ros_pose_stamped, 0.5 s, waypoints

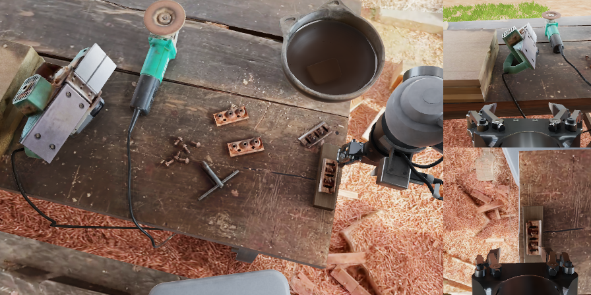R 356 -317 113, 6 -3 -100, 36 93 -1, 65. L 299 451 154, 75 -29 -59, -37 -93 -2, 88. Camera 130 -6 885, 37 -4 -93, -12 -99 0
right_pose: {position: {x: 0.3564, y: -0.3170, z: 0.1133}, orientation: {x: 0.183, y: 0.983, z: -0.008, w: 0.030}}
right_gripper: {position: 0.0645}
left_pose: {position: {x: 0.2994, y: 0.4507, z: 0.1541}, orientation: {x: 0.875, y: -0.175, z: 0.444, w: 0.076}}
left_gripper: {position: 0.0878}

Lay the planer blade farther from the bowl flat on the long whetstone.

right_pose: {position: {x: 0.3478, y: -0.3247, z: 0.1306}, orientation: {x: 0.180, y: 0.983, z: -0.005, w: 0.042}}
right_gripper: {position: 0.0701}
